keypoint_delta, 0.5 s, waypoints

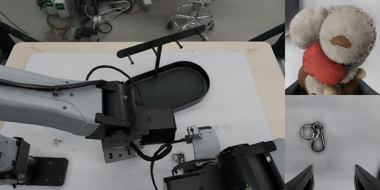R 127 504 82, -2 96 28, 99 -3 15, 52. L -72 502 161, -13 97 22, 21 24 -95, 53. Camera 554, -1 86 50, 100 1 0

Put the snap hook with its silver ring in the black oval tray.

R496501502505499501496500499 L469460537546498538529490521
